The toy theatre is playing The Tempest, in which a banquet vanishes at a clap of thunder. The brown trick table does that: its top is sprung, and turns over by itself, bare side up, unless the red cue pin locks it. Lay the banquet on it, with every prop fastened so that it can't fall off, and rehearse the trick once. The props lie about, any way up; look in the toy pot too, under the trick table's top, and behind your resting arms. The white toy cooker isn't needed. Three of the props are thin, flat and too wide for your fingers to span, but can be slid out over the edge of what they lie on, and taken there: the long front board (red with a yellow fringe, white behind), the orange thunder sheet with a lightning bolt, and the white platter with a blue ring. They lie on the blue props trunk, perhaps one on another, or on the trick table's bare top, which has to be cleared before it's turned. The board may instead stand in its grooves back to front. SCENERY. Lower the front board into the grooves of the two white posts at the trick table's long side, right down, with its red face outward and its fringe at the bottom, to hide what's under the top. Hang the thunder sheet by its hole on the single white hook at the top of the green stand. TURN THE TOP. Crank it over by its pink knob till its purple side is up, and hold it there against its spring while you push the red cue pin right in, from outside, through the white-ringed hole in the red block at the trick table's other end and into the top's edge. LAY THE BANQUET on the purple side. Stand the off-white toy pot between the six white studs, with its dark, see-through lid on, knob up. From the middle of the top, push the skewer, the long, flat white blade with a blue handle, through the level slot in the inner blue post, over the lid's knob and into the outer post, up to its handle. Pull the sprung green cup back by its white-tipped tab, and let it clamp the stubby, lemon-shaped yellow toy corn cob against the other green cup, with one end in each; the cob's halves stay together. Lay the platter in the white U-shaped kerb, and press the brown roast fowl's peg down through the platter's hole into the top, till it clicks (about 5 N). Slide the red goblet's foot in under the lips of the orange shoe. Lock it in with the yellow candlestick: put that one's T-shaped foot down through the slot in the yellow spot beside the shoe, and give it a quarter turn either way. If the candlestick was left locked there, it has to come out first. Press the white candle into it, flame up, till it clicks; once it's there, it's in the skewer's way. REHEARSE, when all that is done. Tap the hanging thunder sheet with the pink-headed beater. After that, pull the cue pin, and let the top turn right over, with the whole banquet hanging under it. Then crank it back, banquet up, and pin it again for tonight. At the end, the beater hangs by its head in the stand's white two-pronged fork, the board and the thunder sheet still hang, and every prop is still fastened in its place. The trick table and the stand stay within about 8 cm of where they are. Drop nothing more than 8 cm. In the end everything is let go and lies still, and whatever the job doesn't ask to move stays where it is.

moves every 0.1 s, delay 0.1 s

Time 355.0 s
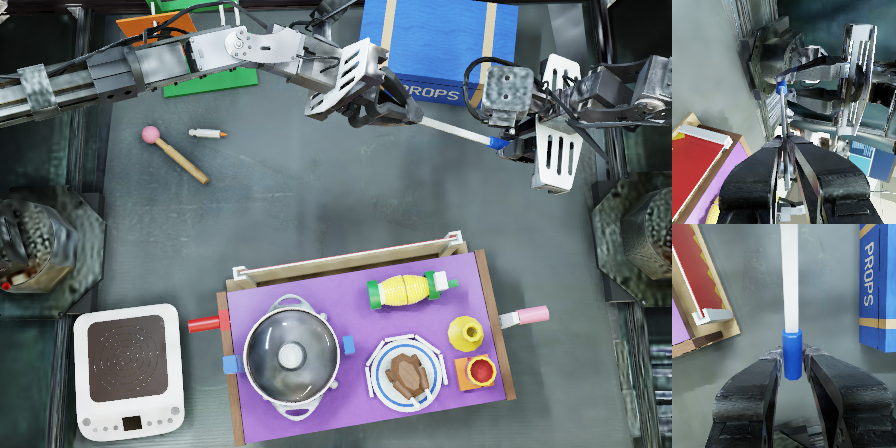C578 R553685312459591506515500599013 L527670315588545487544411493003

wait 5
L500499500500500500524
L500498500500500500524
L500499499500500500516
hold
hold
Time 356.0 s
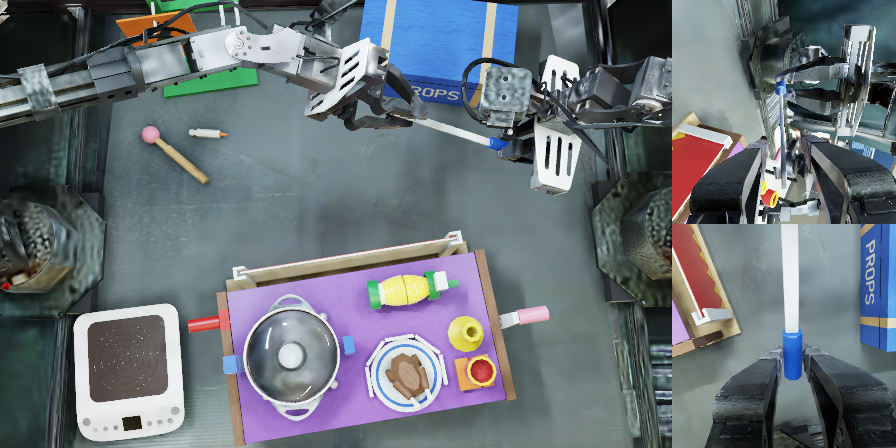C578 R553686312459591506515500599013 L527670315588545487544411493025

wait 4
L489493502
L478488504
L470483505
L467483507
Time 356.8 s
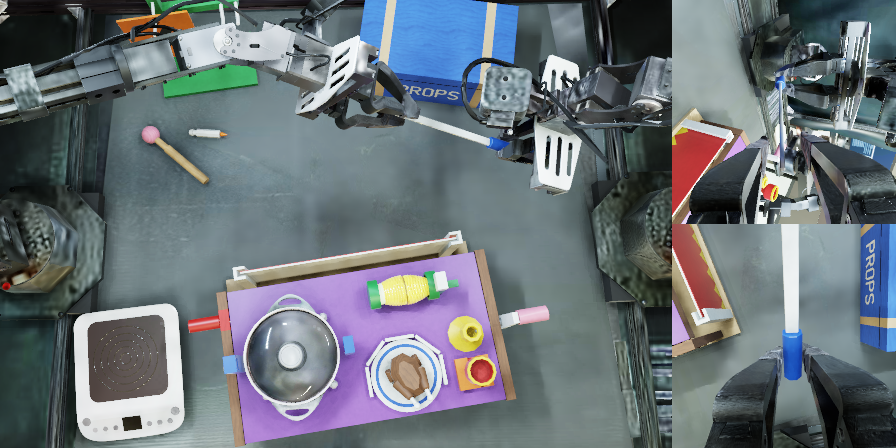C578 R553686312459591506515500599013 L523668315588545486544411493025

R500499485499497497490 L470485507
R500500470499495493490 L473488506
R499500461499493492490 L477491504
R497499460499492491490 L485495498502503497500
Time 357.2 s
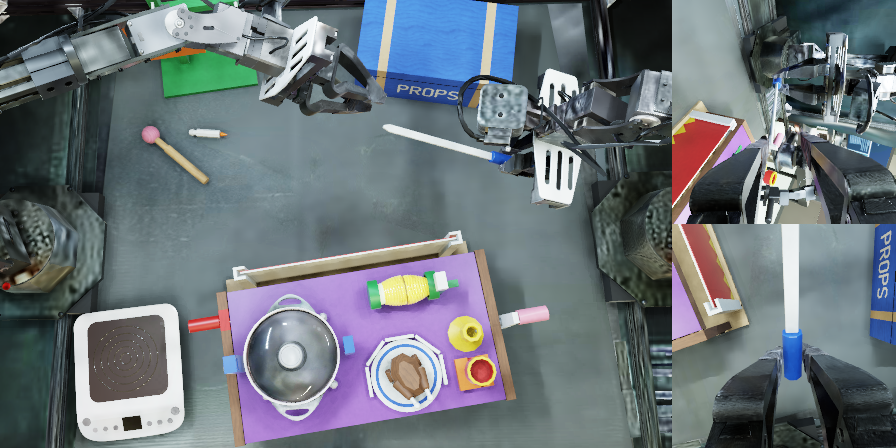C578 R553686306464593504512500599013 L513662317588545487544411492025

R497498460500493491490 L492500492505507493500
R497498462500493491490 L497503488505509492500
R497498460500492491490 L498502488505509491500
R497498461499493491490 L499503488505508491500
